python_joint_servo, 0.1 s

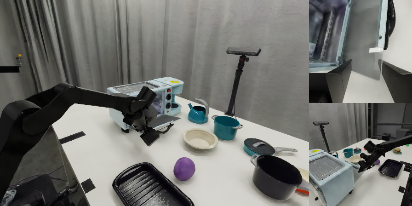R joints 8 126 101 -28 -19 21, 549 135 74, 52 41 -75, 2 -89 -46, 52. Camera 161 -329 448, 65 66 -38, 71 -70 1
arm.servo_j([0.140, 2.203, 1.764, -0.484, -0.336, 0.364])
arm.gripper.move(0.052)

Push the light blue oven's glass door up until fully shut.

arm.servo_j([0.150, 2.148, 1.774, -0.490, -0.322, 0.440])
arm.gripper.move(0.042)
